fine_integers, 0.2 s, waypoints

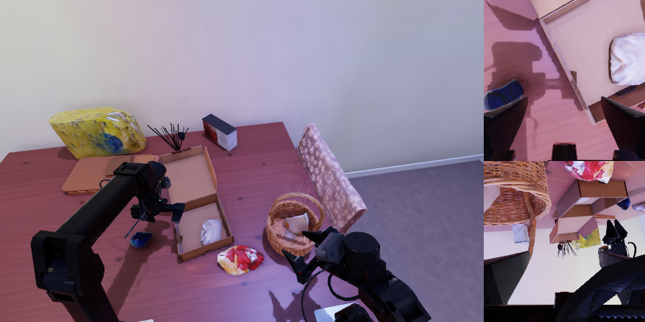R 184 -177 204, 66 61 -44, -61 78 17, 88. L 330 220 121, -2 -8 -100, -19 -98 8, 87. Camera -68 -28 801, 69 -3 -72, -7 -100 -3
18401,-17688,20411,-5694,20030,5886,8780,33027,21966,12108,30450,-2879,-201,8690

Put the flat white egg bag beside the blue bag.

18400,-17682,20433,-5694,20023,5889,8780,33380,19956,12323,30550,-1808,-16,8777
